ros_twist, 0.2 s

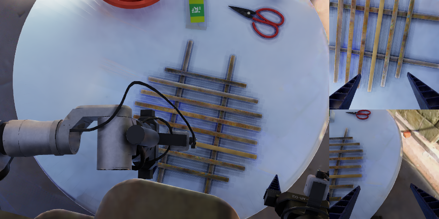R 244 -315 131, 71 0 -71, 1 -100 0, 103. L 262 34 87, 12 -29 -95, -98 -19 -6, 95. Camera 136 -15 1143, 21 5 -98, 21 -98 0

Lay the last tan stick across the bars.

right_twist: {linear: {x: 0.000, y: 0.000, z: 0.000}, angular: {x: 0.00, y: 0.00, z: 0.00}}
right_gripper: {position: 0.103}
left_twist: {linear: {x: -0.001, y: 0.137, z: 0.031}, angular: {x: -0.13, y: -0.08, z: 0.26}}
left_gripper: {position: 0.103}
